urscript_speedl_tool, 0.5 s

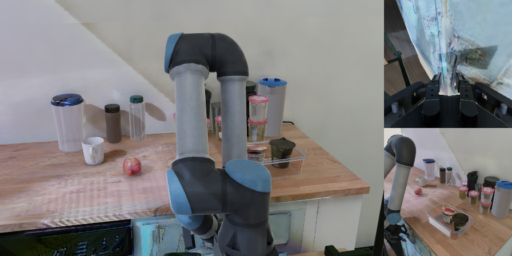R 106 842 1190, 40 72 56, -14 -56 82, 28. Camera 710, 0 35 94, 100 0 0

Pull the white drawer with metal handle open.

speedl(in_tool([-0.007, -0.033, -0.027, 0.14, -0.06, -0.06]), a=5)
rq_move(172)
